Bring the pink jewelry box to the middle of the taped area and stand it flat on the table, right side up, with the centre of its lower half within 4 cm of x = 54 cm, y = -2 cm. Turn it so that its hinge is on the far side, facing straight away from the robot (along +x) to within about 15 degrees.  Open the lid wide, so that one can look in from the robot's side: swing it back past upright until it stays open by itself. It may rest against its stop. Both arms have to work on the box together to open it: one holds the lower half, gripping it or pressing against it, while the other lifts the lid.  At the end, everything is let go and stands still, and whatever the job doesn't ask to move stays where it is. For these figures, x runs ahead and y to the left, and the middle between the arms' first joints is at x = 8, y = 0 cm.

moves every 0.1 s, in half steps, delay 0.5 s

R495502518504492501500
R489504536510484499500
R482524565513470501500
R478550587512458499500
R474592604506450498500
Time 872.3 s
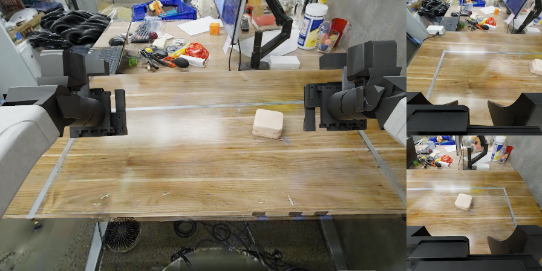C546 R569606356497571570600502502073 L443605355500568573600498502073

R472622609501444498500
R470634605498444499500
R473630600498446499500
R477618585500456500500
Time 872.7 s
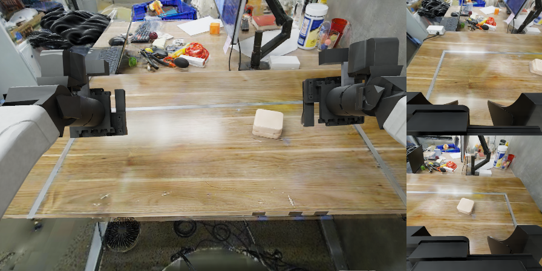C546 R567604364491565576599501511073 L443605355500568573600498502073

R482598577504464501500
R488578563506474500500
R492570554506482500500
R494568539504486501500
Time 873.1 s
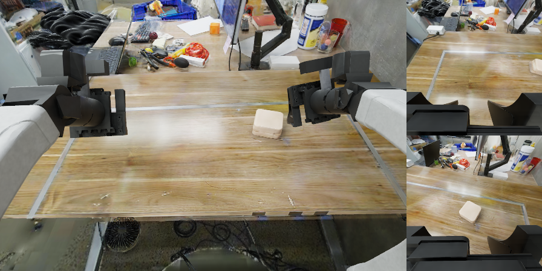C546 R564623380474567569594502534073 L443605355500568573600498502073

R495570526500488500500
R496562516496492501500
R495556505494494502500
R496542501494494502500
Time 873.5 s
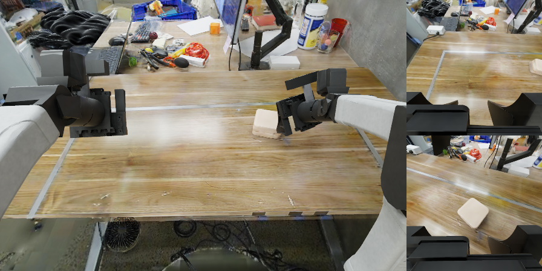C546 R562638389465567565589503546073 L443605355500568573600498502073

R498534499496494501500
R497532497496496501500
R497532497494496502500
R498534494494496502500
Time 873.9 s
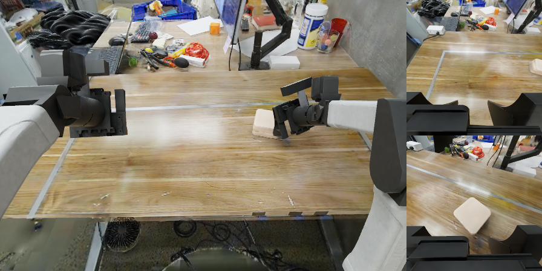C546 R562645392463567564588502548073 L443605355500568573600498502073

R498536492492496502500
R498532492492498500500
R500522492494498500500
R500510494
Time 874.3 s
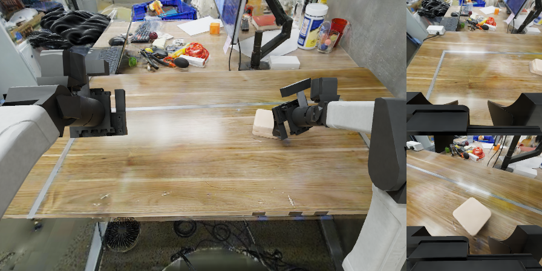C546 R562645393462566565587502549073 L443605355500568573600497502073

R501504496
R501504496
R501504496
R501504496
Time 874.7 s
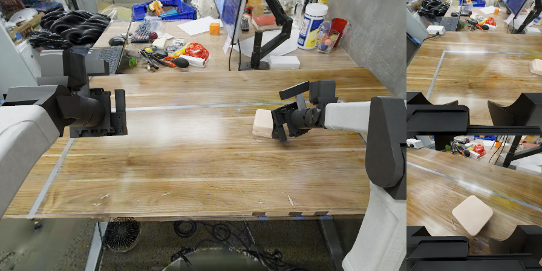C546 R562648393461567563587503550073 L443605355500568573600497502073

R499504496
R499504496
R499504496
R501504496
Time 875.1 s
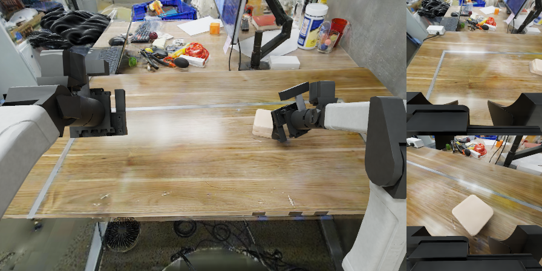C546 R562648393461568563586503551073 L443605355500568573600498502073

R499504496
R499504496
R499504496
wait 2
R497502503 L500500500500500500460
R494504508 L500500500500500500460
R486508518500498500500 L500500500500500500460
R481506528500496500500 L500500500500500500462
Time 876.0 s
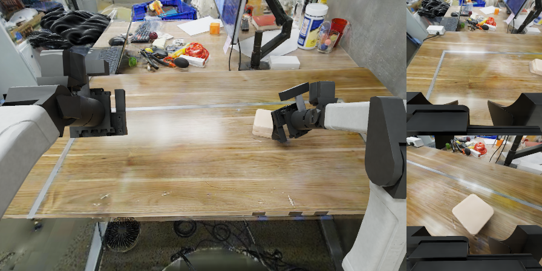C546 R562649393461568562586503551073 L443605355500568573600498502073

R474500536500490500500 L500500500500500500484
R465492539502484499500
R456488537504468499500
R453490531502454499500
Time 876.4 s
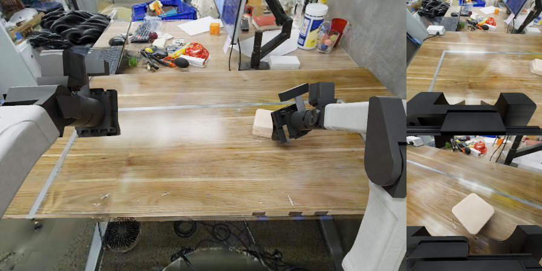C546 R562651392461569561586504550073 L443605355500568573600497502016

R450492530502442499500
R447494527502434499500
R440494522504430499500
R432494518504428501500
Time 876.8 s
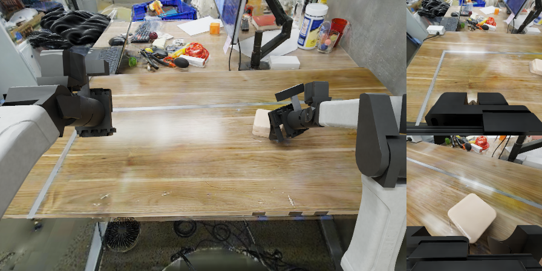C546 R559653397458570558584505555073 L443605355500568573600498502000

R425494512506430500500
R417492508506430500500
R411494499506434500500
R407494494507438502500
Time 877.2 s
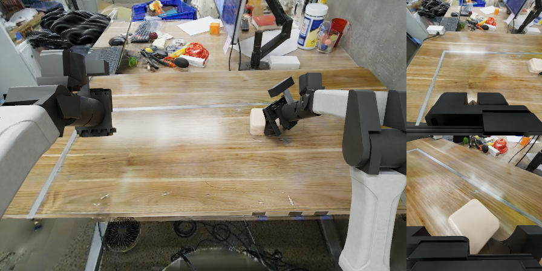C546 R555653405445570546566503575073 L443605355500568573600498502000

R405494486507442502500 L502500501
R403492485507446502500 L503498503502504499500
R395490481509452502500 L510498514506514500500
R387490474509456504500 L517498524509526502500
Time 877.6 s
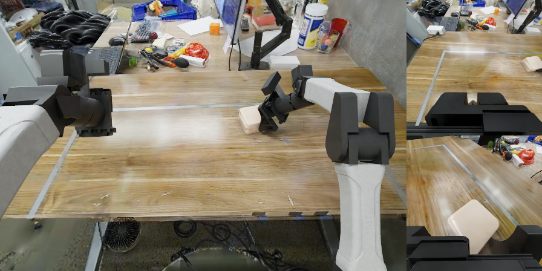C546 R549652410436570532544500590073 L443605355500568573600498502000

R384478463509462504500 L533512545515552500500
R381466460512466505500 L541530561517574502500
R386470452509468504500 L545560573515590500500
R390470445507468504500 L548590576509598502500
